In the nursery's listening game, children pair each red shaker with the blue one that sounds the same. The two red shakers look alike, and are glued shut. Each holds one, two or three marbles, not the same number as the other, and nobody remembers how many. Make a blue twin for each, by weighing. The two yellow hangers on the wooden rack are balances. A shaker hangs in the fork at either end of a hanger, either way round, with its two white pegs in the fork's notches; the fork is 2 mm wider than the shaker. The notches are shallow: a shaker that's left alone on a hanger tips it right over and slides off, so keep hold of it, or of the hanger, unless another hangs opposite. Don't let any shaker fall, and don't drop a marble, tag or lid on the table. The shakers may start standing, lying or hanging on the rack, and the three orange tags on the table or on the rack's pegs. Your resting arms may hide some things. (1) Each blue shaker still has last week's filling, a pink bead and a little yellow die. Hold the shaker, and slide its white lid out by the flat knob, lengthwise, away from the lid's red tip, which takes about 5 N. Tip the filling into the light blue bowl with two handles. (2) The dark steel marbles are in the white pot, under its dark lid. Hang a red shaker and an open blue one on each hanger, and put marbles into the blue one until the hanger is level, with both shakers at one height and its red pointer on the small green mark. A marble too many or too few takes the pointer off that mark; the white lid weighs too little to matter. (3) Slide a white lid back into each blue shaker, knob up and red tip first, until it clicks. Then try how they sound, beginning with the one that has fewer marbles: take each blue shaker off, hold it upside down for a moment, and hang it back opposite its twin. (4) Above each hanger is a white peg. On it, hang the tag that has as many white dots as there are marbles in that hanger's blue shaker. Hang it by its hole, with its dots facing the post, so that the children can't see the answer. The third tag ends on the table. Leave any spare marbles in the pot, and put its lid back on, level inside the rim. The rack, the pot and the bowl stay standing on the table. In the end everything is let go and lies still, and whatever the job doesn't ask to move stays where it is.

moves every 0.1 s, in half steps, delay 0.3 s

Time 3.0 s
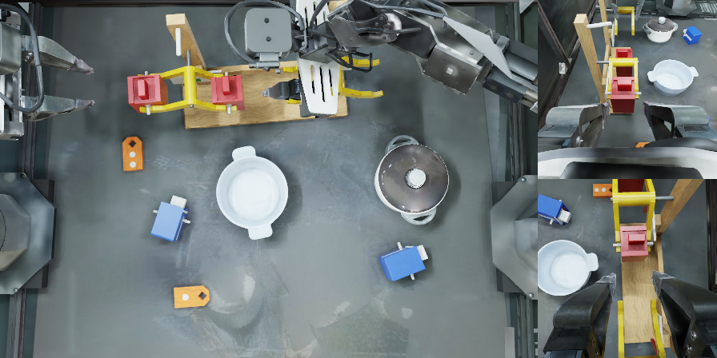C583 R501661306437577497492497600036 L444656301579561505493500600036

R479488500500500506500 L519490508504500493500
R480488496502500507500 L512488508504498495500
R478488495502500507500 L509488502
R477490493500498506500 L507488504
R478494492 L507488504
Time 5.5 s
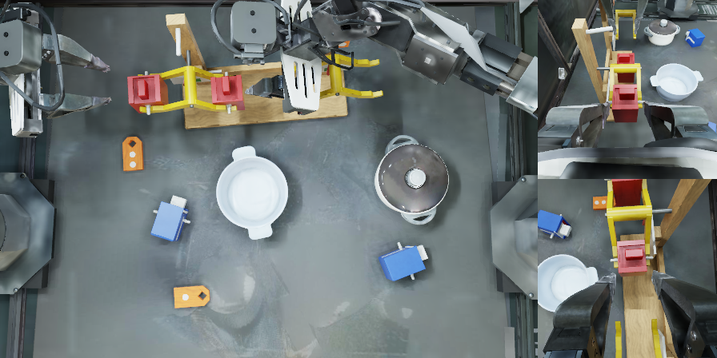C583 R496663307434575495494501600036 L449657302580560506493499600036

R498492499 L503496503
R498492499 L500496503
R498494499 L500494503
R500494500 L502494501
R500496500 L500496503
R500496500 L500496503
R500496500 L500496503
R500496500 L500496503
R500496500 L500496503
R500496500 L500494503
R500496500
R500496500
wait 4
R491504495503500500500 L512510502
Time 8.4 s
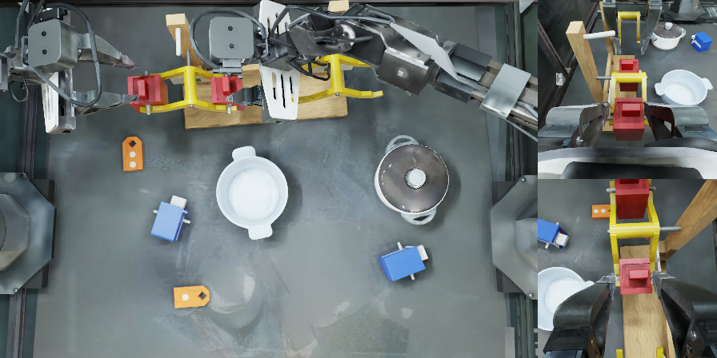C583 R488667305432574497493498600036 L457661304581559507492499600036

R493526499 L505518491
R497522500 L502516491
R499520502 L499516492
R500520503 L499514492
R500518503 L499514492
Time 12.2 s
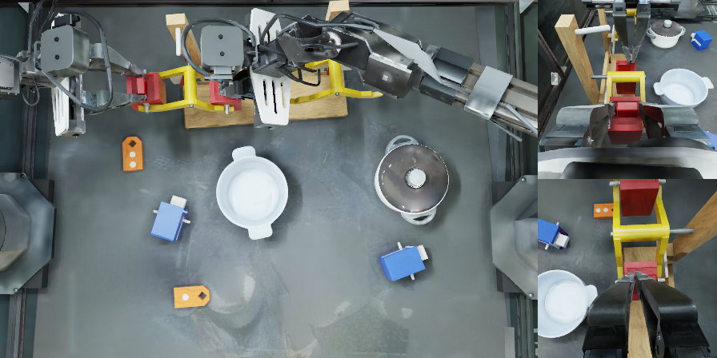C583 R486671304433574495492499600000 L459664303581559506493499600024

R504504508
R504504508
R504504508
R503504505
R502502507
R502502507
R503504505
R503502505
R503502505
R503504505
R503502505
R503502505
R503502505
R503504505
R502502504
R502502504
R502502504
R502502504
R502502504
R502502504
R502502504
R502502504
R502502504
R502502504
R502502504501502498536 L500502500499500502514
R502502504501502498536 L502500501500500500513
R502502501500500500525 L499502502500500500510
R503502500500500500506
L502498504
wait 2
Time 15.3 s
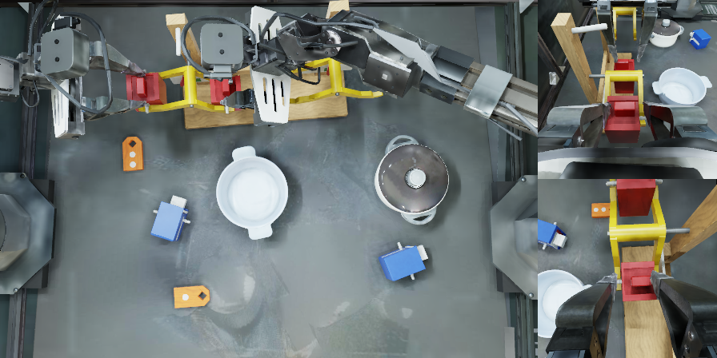C583 R486671305433574496492499600033 L459664303580559505494500600035

hold
L502498504
R514490499 L487488502
R523476498 L475478502
R530464499 L463470503
R530450499 L465464501
R526438494 L466462500
R525436492 L466460500
R515450489 L479466503
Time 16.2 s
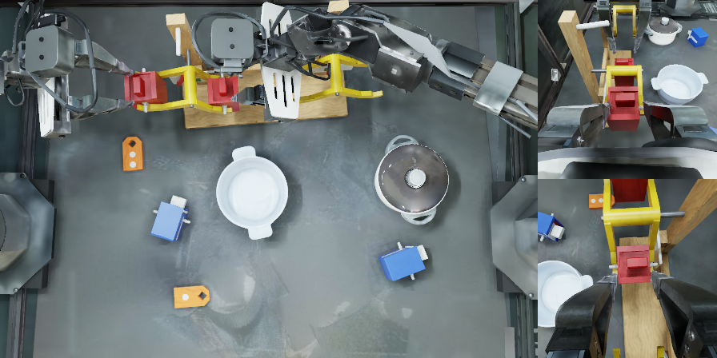C583 R491671307435576496493500600034 L454662302580560505494500600035

R505464491 L492474506
R498474487 L503480505
R495474488 L505480507
R495474488 L506480505
R495474488 L505482507
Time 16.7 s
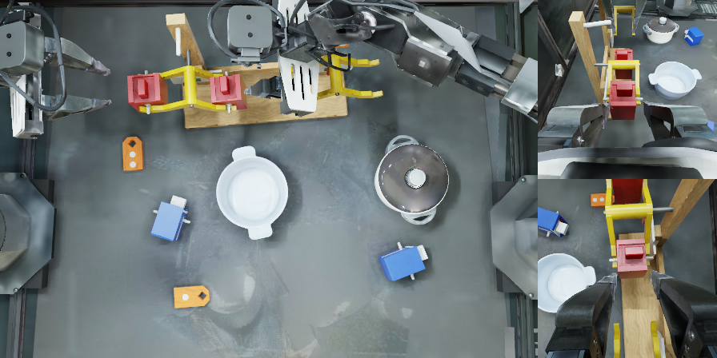C583 R495665307435576496493499600034 L448659302580560505494501600035

R495474488 L506482505
R495474488 L505482507
R495474488 L506482505
R496480492 L506482505
R495488493 L506482505
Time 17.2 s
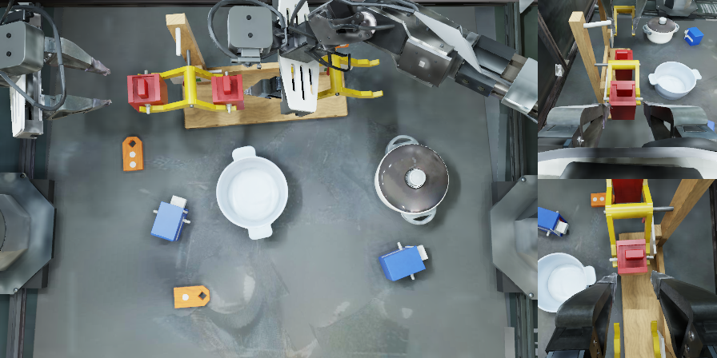C583 R495665307435576496493499600034 L448659302579560505494501600035

R495492493 L505482507
R495494493 L505482507
R495494493 L505486504
R495494493 L503488503
R495494493 L503488503
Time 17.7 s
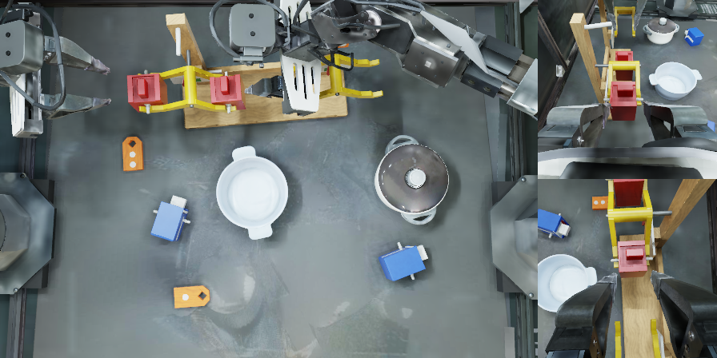C583 R495663307434575497493499600034 L448658302580560505494500600035

R495494493 L505488504
R494496495 L505488504
R495496496 L505488504
R497496500 L505488504
R497496500 L505488504
R497496500 L505488504
R497496500 L505488504
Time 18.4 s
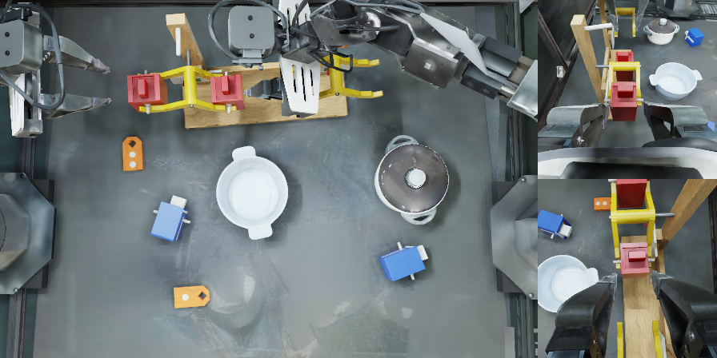C583 R495663306434575496493499600034 L448658302580560505493500600035

R497496500 L503492503
R497496500 L502494501
R497496500 L500496500
R497496500
R499496502
R499496502
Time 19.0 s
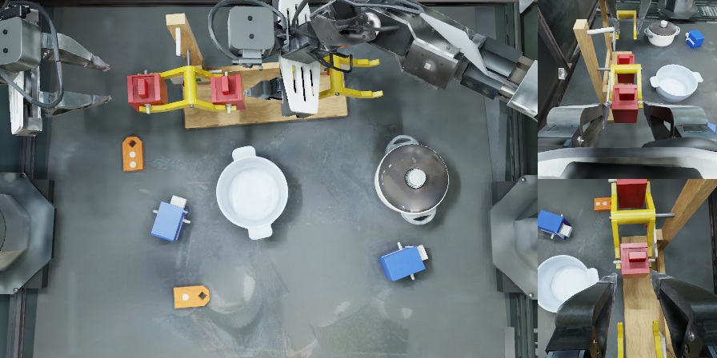C583 R495662306434575496493499600034 L449657302580559506493500600035

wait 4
R508488499501496496500 L489492501500500503500
R517478499504494493500 L475482502
R519476503500500494500 L473484498
R518480507497506497500 L475488495500496500500
R505498510496506499500 L494500498
R497510510 L506510500
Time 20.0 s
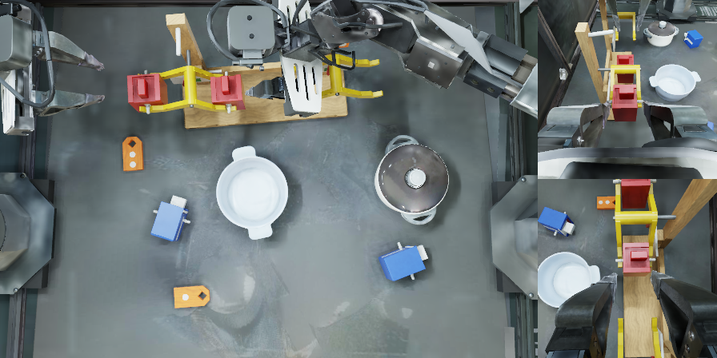C583 R496660305435576495490498599034 L447655302580560506494499600035

R492516509 L510518501
R494520508 L510518498
R494526508 L511518496
R492528506 L511520496
R489532507 L514522496
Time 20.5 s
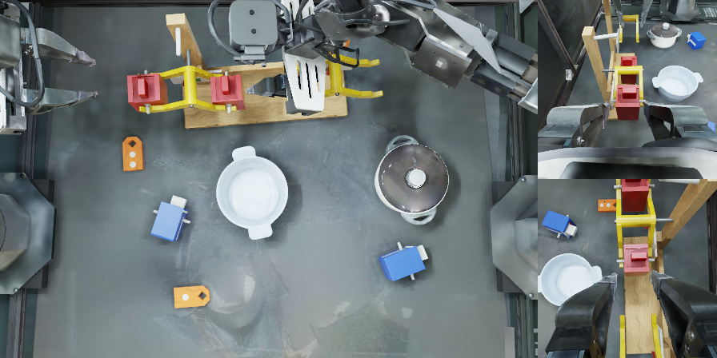C583 R496657305435576496491498600034 L446653303580559508492497600035

R488530505 L514522496494502500500
R490526502 L511520493
R493522499 L505516494
R496520499 L502516494
R496520499 L501516493
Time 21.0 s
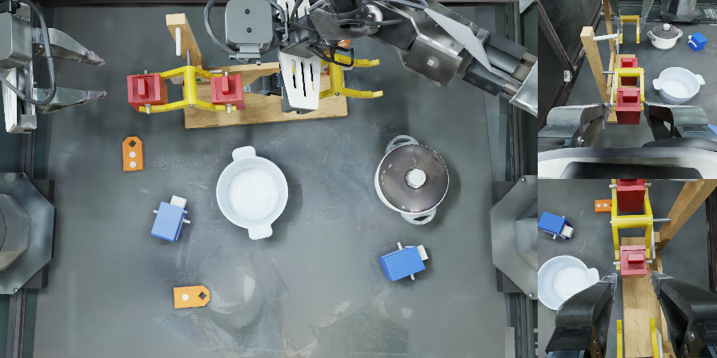C583 R495659306435576496492498600034 L448654303581559508492498600035

R497520500 L501516493
R497520500 L501514493
R498516499 L501514493
R498514499 L501514496
R498514499 L501514493
R498514499 L501514493
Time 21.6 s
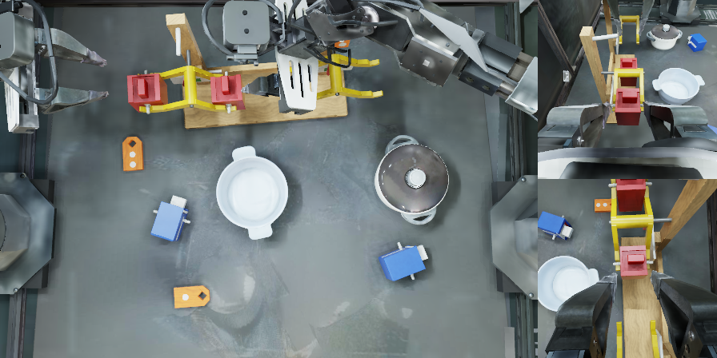C583 R494660306435576496492499600034 L449655303581558508492499600035

R498514499 L501514496
R498512499 L501514496
R498512499 L501512493
R498510499 L500512494
R498506499 L500512494
L500512494
L500512494
L500512494
L500512494
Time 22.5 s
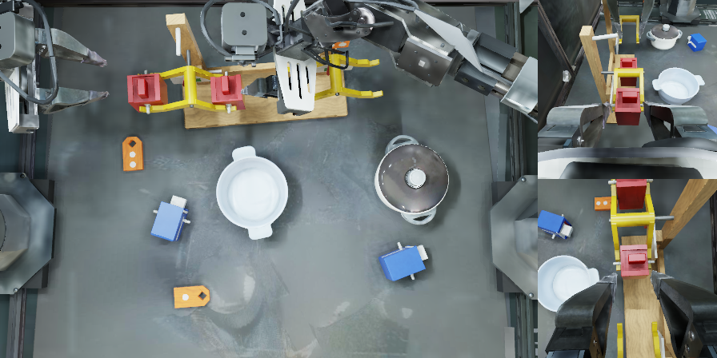C583 R494662306436576495492500600034 L449655303581559507492499600035

L500512494
L500512494
L500512494
L501512496
L501512496
L501512496
L501510496
L501510496
L501510496
L501510496
L501510496
L501510496
L501510496
L501506496
L501506496
L500506497
L500506497
L500506497
R491512498 L513516498
R481524497 L525526498
R476532498 L533530499499504502500
R474528496 L530528499
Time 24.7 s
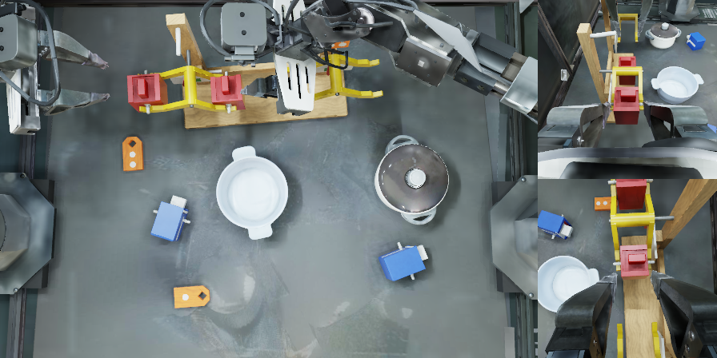C583 R494662306436576495493500600034 L449656303581559507492499600035

R480520499 L523522498
R483514499 L518520500
R487512500 L517518499
R487510500 L514516496
R489510501 L513516498
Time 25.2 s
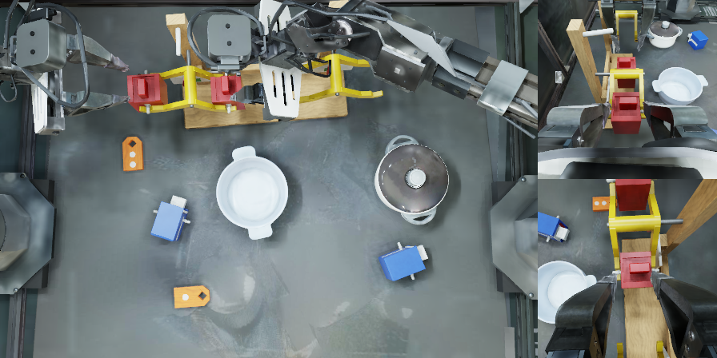C583 R490668306436577495493500600034 L455660303581559506493500600035

R491506498 L507512498
R493504499 L507512498
R490506499 L508512496
R492508501 L508512496
R494504500 L505510497
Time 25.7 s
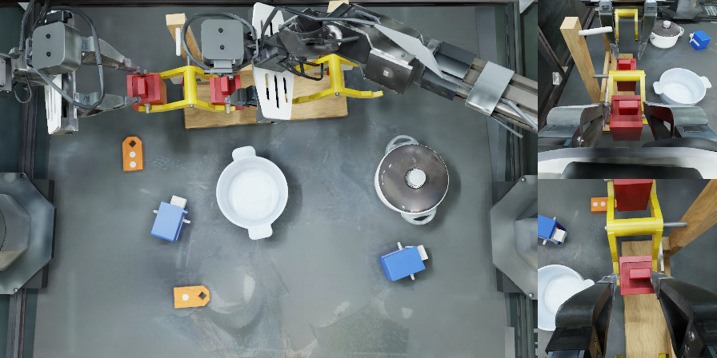C583 R488670306436577495493500600034 L457662304581559506493500600035

L503508497
L501506496
L501506496
L500506497
L500506494
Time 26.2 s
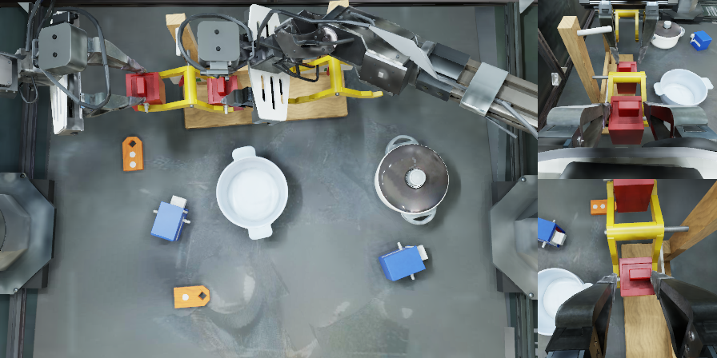C583 R486671305435576496493500600034 L459663304581559506493500600035

L500506494
L500506494
L500506494
L500506494
L500506494
L498506496
L498506496
L500506497
R503504500501500498465 L498506496499504502465
R503504500501500498465 L498506496499504502465
R501502496498500499479 L498504499500500500477
R501502490 L499504502500500500477
R499502489 L499504502500500500477
R499502489
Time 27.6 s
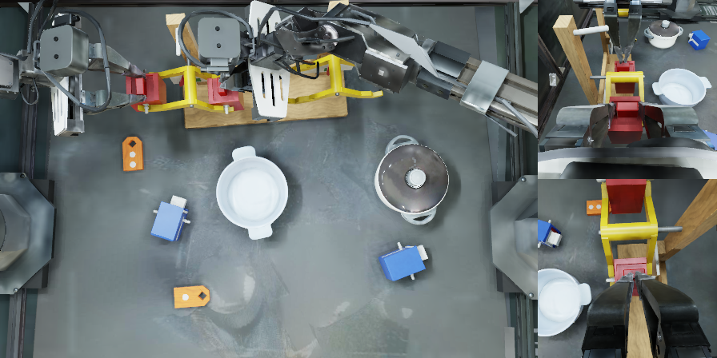C583 R486671307435576497493498600000 L459664303581559505494500600024

R499502489
R499502489
R499502489
R501502490
R501502490
R501502490
R501502490
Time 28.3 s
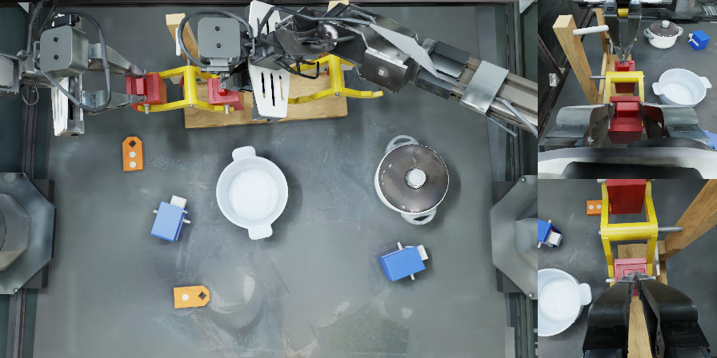C583 R486671307435576497493498600000 L459664303581559505494500600024

R501504490
R501504490
R501504490
R501502490
R501502490
R501502490
R501506490
R501502490
R500504487
R501504490
R501504490
R501504490498500499536 L500500500500500500514
R501506490498500499536 L500500500499500502513
R502504494498500499525 L500500500500500500510
R508504509498502499506 L500498503
R511504515 L500496503
R511506515 L500496503
R508504515 L500496503
R508504515 L500496503
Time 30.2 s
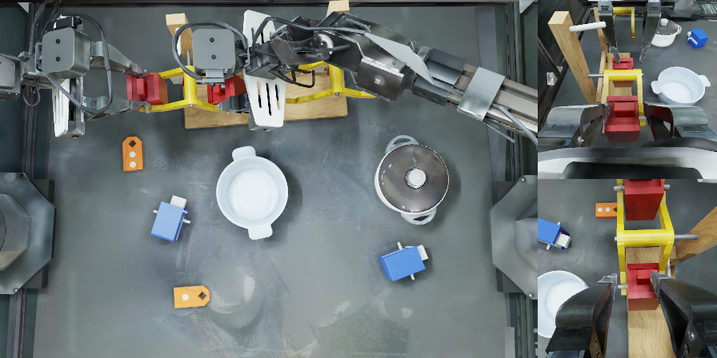C583 R485671303435576495491499600034 L459665303581559504495500600035

R511506515 L500496503
R521492515 L487486502
R531480516 L473476501
R540466518 L463468503
R540452515 L461464503
R535438511505504504500 L463460500
R533436507503502505500 L466456500
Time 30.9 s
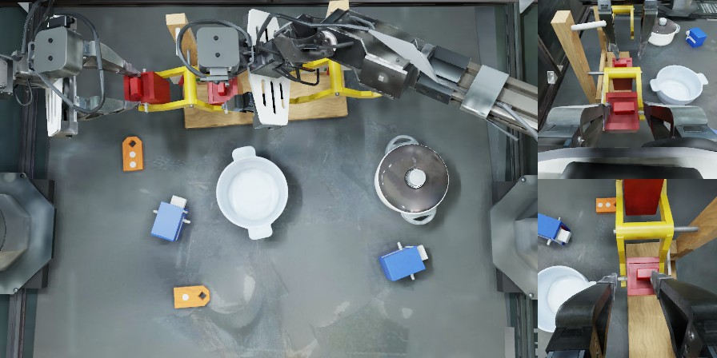C583 R487671304437577494491501600034 L456663302580560503496500600035

R523450507503502505500 L479464500
R515462507500504506500 L492472504
R509472505 L502478504
R505474504 L503480505
R505472504503502505500 L505478507
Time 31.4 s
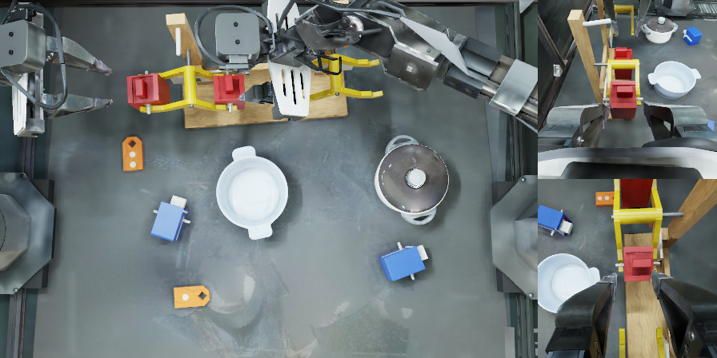C583 R493665305437578494491500600034 L448659302580560503495502600035

R505472504503502505500 L503480505
R505474504502502504500 L505478507
R502472504502502507500 L505478507
R502474504500502506500 L505480504
R503472505502504507500 L505480504
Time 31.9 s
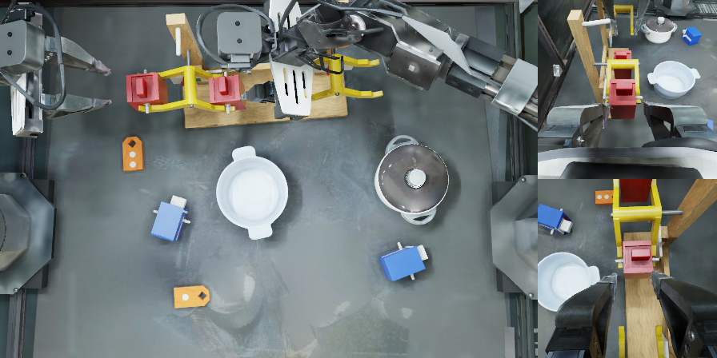C583 R494665305438578494491500600034 L448659302580560503495502600035

R503474505503504505500 L505480504
R503474505503502505500 L503480505
R502472504500502506500 L503480505
R503472505500504506500 L505484504
R502472504500502506500 L505486504
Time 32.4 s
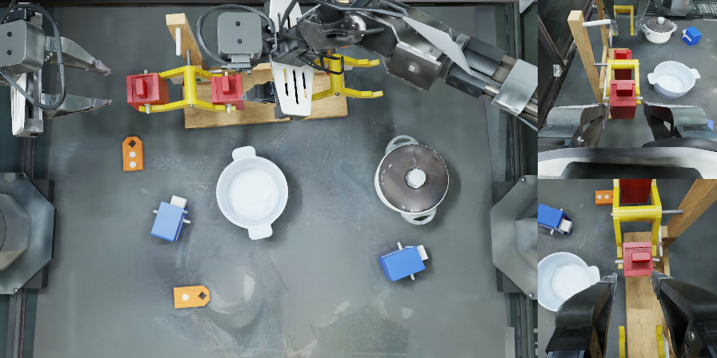C583 R494665305438578494491500600034 L448659302580560503495501600035

R500472506502502507500 L505486504
R502472507502504507500 L502486504
R502472507502504507500 L502486504
R502472507503502505500 L503488503
R503472505503502505500 L503490503
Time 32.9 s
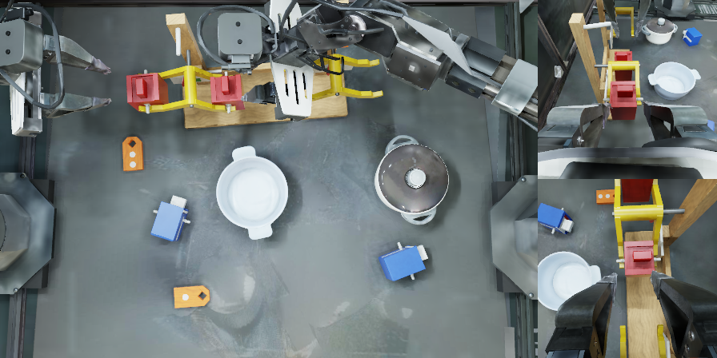C583 R494665305438578494491501600034 L448658302580560504495501600035

R503472505503502505500 L503490503
R502472504502502507500 L502492501
R502472504502502507500 L502492501
R502472504502504507500 L503492503
R503472505502502504500 L502492501
R503472505503502505500 L502492501
R500470506503502505500 L502492501
R500470506502502507500 L502492501
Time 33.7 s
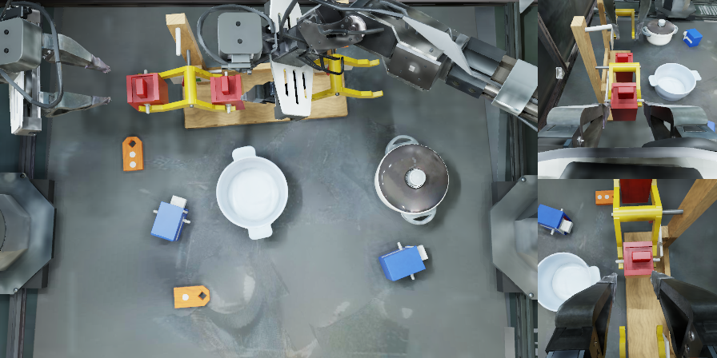C583 R494666305438578494491501600034 L448658302580560504495500600035

R500470506502502507500 L502492501
R500470506502504507500 L502492501
R500470506502504507500 L502494501
R500470506502502507500
R500470506503502505500
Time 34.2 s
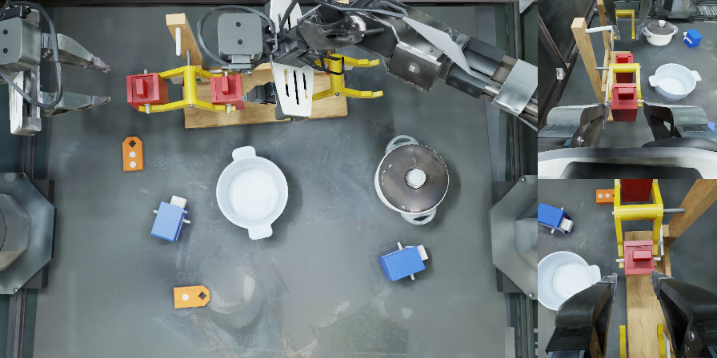C583 R494666305438578494491501600034 L448657302580559504495500600035

R502472507503502505500
R508458506505504504500 L490492502499496502500
R515446504503504503500 L479486500499494502500
R518444507502504507500 L480490499503496497500
R521448510501502511500 L488498498502500491500
R509464511502504510500 L503512497501502493500
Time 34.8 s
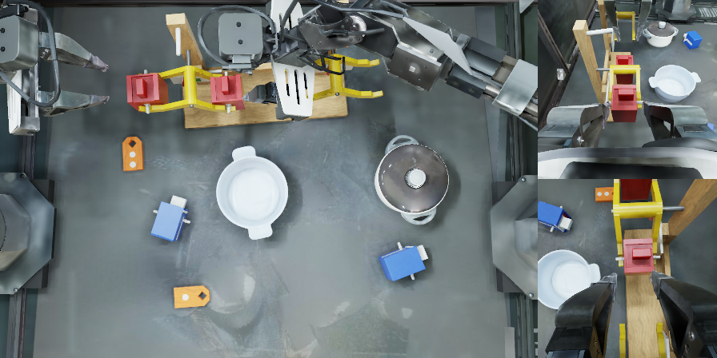C583 R495665305439579494492501600034 L448656302580559505494501600035

R501482508502504507500 L510518498
R493488505502502507500 L513520498
R494488500 L510518495
R493494499 L505518494
R491498498 L502516494
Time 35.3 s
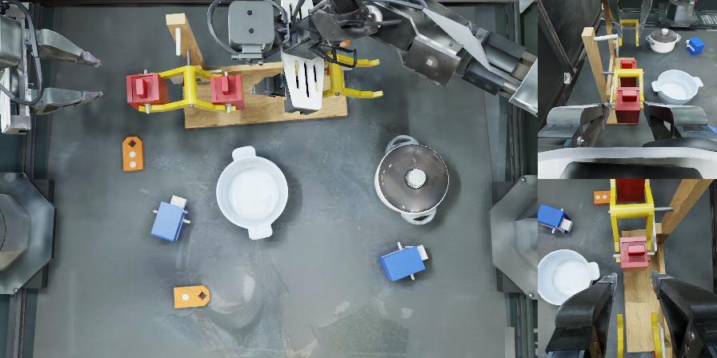C583 R497661306437577496493500600034 L447654303583555508492499600035

R488502498 L501514493
R485504496 L501514493
R488498495 L501516493
R493492496 L501514493
R494488498 L501514493
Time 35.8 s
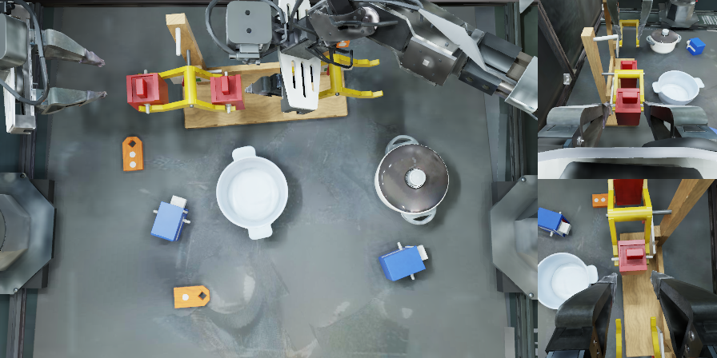C583 R496662307436577496494500600034 L448655303583555508492499600035

R494488498 L501514493
R494488498 L501514493
R494488498 L501514493
R496488499 L501512496
R497490500 L501508498
R498490499 L500504497
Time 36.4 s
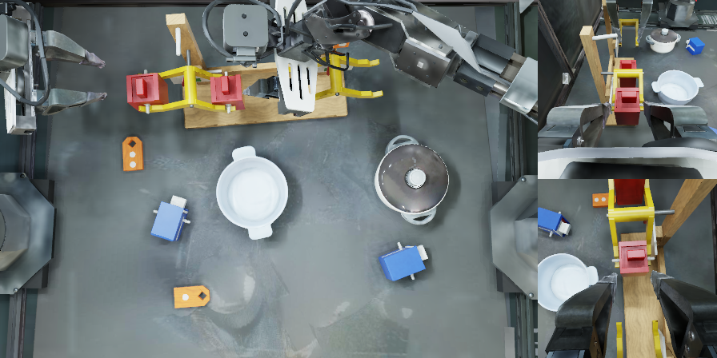C583 R495663306436577496493500600034 L448656303583555507492499600035

R500490500
R500490500
R499490502
R499490502
R499490502
R499490502
R499490502
R502492501
R502494501
R500494500
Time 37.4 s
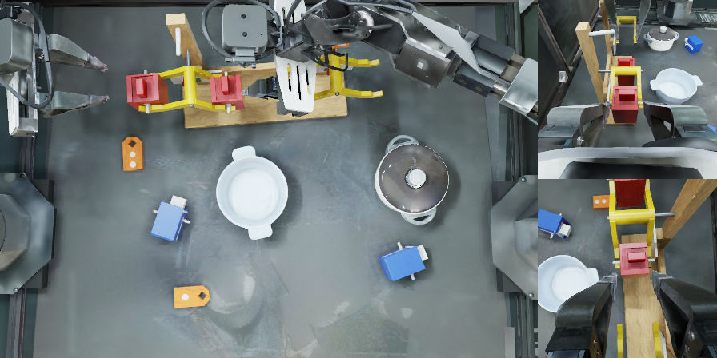C583 R494663306436576496493500600034 L448657302583556506493500600035

R500496500
R500494500
R500496500
R500496500
R500496500
R501494498
R500496500
R500496500
R491506498 L513508503
R480518496 L526518504
R473528495 L533524504
R473534495 L531526503
R480528499 L524520502
R484522500 L520516501
R486520501 L517516501
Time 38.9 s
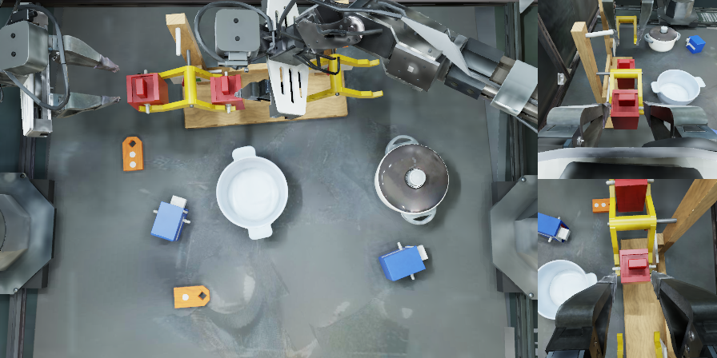C583 R492664306435576496493499600034 L451658303583556506493499600035

R486520498 L516516500
R488518498 L514514502
R493514499 L510510501
R492512501 L510510501
R489514501 L510510501
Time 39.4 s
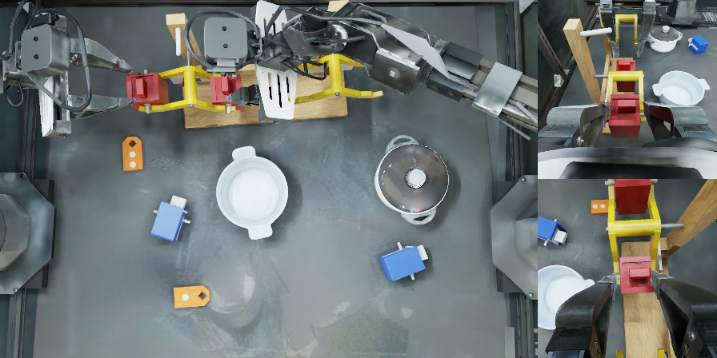C583 R488669305435576496493499600034 L456662303583556506493499600035

R490516499 L510510501
R494512498 L507508501
R498508499 L503506500
R498508499 L500504500
R500508500
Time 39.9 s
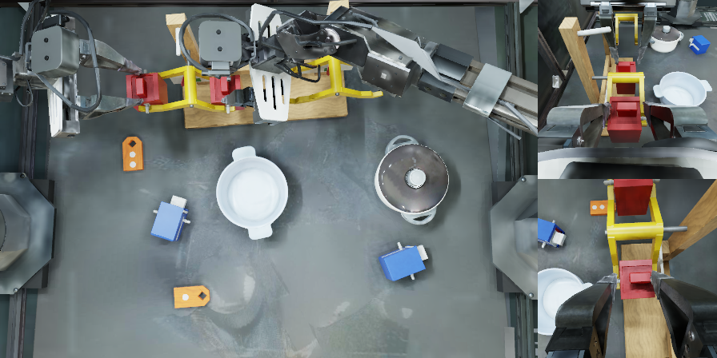C583 R486671305435576496493499600034 L458663303583556506493499600035

R500508500
R500508500
R500508500
R500508500
R500508500
R500508500
R500506500
R500504500
R500504500
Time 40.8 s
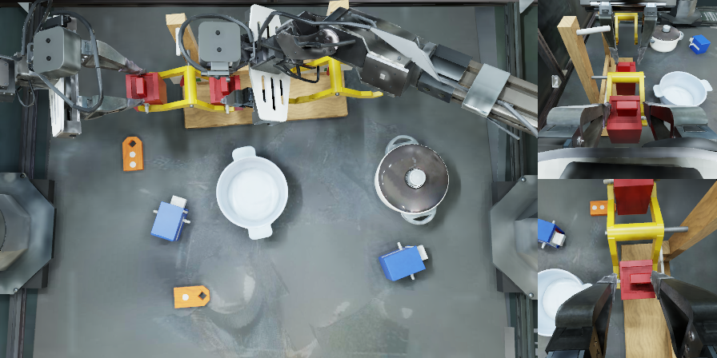C583 R486671305435576496493499600034 L458663303583556506493500600035

R500504500
R501504498
R501506498
R501504498
R503506500
R502504501
R502504501
R503506500
R503506500
R502504501
R503504500
R503506500
R503506500
R504508501
R506512500
R504512501500498497465 L503500500500500500465
R506512500500498497465 L502498501500500500465
R507512501500500497480 L502498501500500500478
R507512504 L502498501500500500477
R509512505 L500498500500500500477
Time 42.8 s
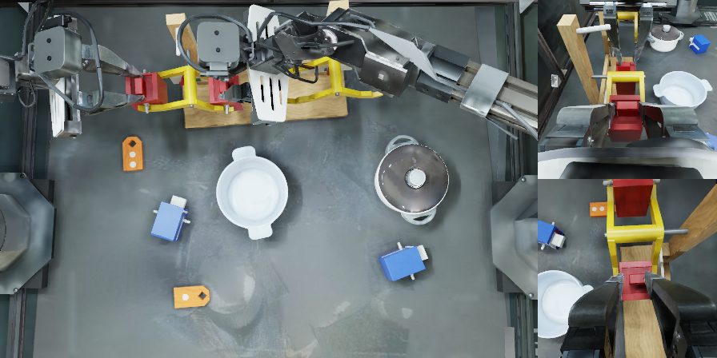C583 R485671305434575496493499600010 L458664303583556506493500600023

R510512506
R510512506
R510512506
R510512506
R510512506
R509512505
R509510505
R506510505
R506508505
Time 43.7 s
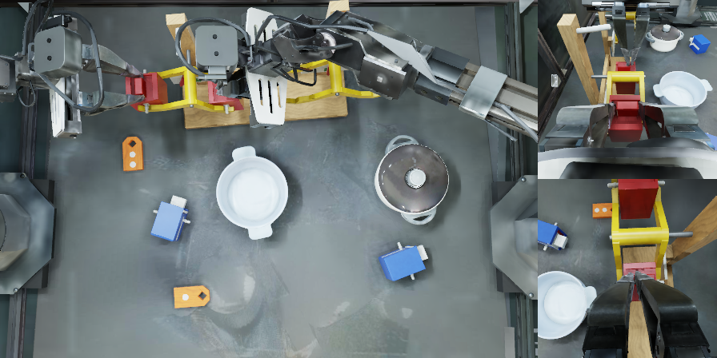C583 R485671304434575496492499600000 L458664303583556506493500600024

R506508505
R506508505
R506508505
R506508505
R506508505
R506508505
R506508505
R506508505
R506504505498500499536 L500502500500500500514
R505500507500500500536 L500500500500500500513
R504498508500500500525 L502500501500500500510
R504500508501502498506
R515490510 L486492501
R525476508 L473482501
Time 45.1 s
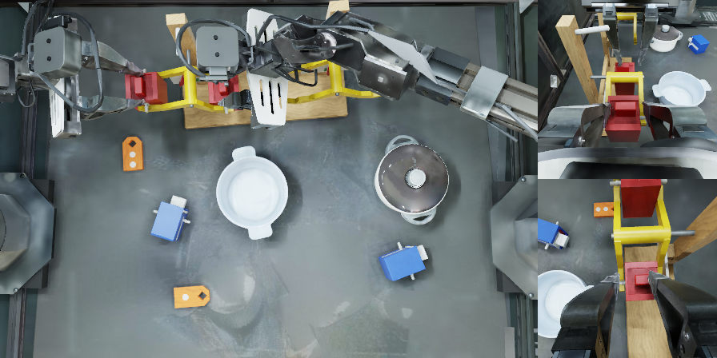C583 R485671304434575495492499600031 L458664303583556505493500600034

R531462510 L462474502
R530446507 L460468500
R527432502 L463466500
R525432498 L463464500
R514446496 L477472502
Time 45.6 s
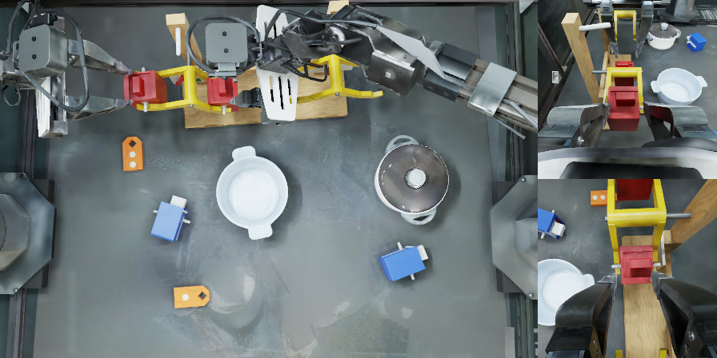C583 R489672305437578495492499600034 L455662303582557505494501600035

R504460495 L492480504
R498470493 L502486504
R497472495 L503488503
R497472495 L503488503
R494470495 L503488503
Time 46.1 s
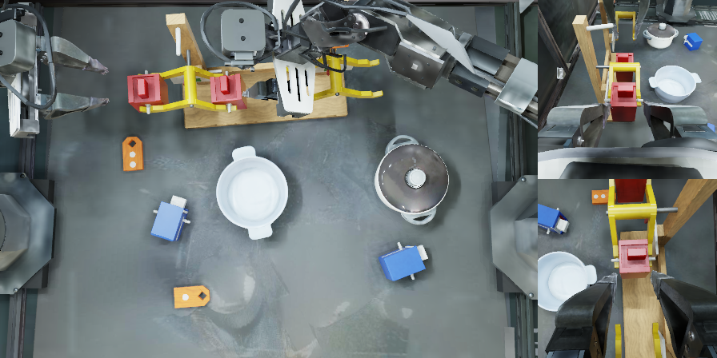C583 R495665306437578496492499600034 L448658302582557505493501600035

R494470495 L502488504
R494470495 L502488504
R494470495 L503488503
R494470495 L503488505
R495474496 L503488505
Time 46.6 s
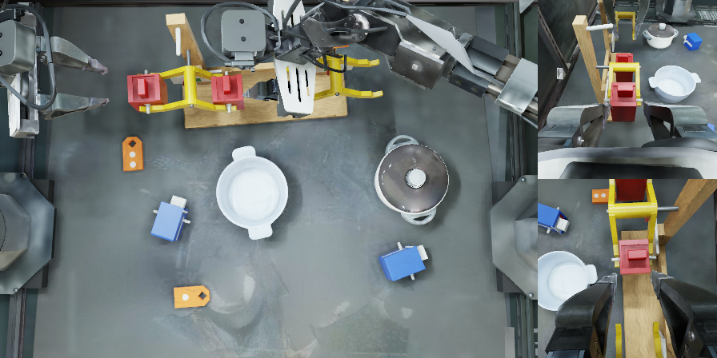C583 R495666306437578496492499600034 L448658302582557505493501600035

R494480498 L503488505
R496488499 L503488505
R497490500 L503488505
R496490499 L503492503
R496492499 L502492501
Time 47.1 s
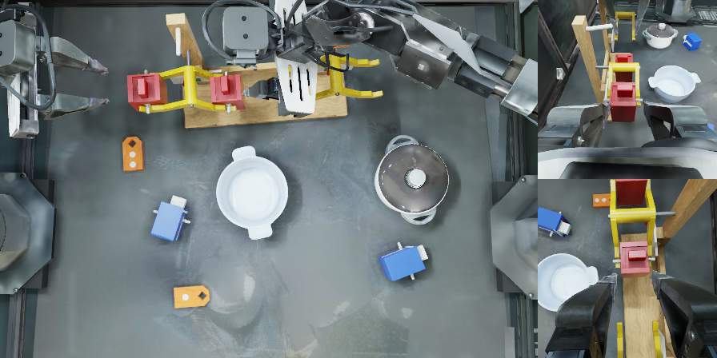C583 R495663306436577496493499600034 L448658302582557505493501600035

R496492499 L502496501
R496492499
R496492499
R497492500
R497492500
R497494500
R497496500
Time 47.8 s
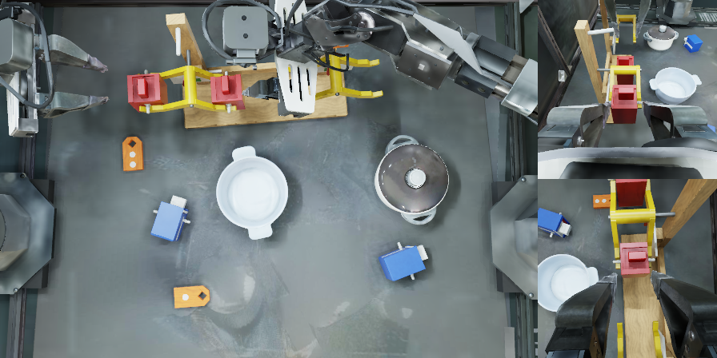C583 R495663306436577496493499600034 L448657302582556506493500600035

hold
hold
R510486498500496497500 L488490495503502503500
R520474498502494494500 L478480492503502505500
R523474501501498498500 L477480493501500508500
R520482504499504502500 L480488499498496509500
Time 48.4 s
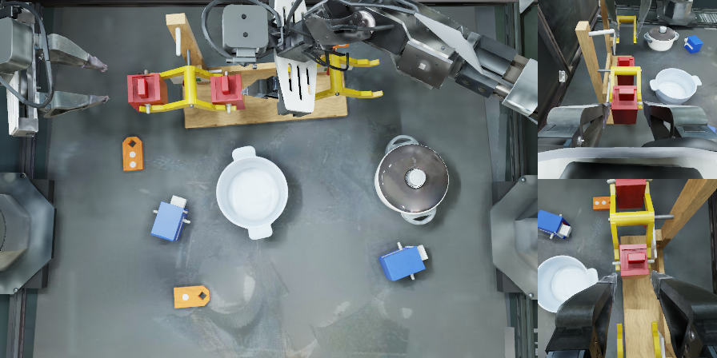C583 R494662306436576496493499600034 L448657302583556506493500600035

R508500506 L496502502498498506500
R499518504 L507508504
R494526500 L512510505
R497526500 L510510501
R496532499495500496500 L510510501
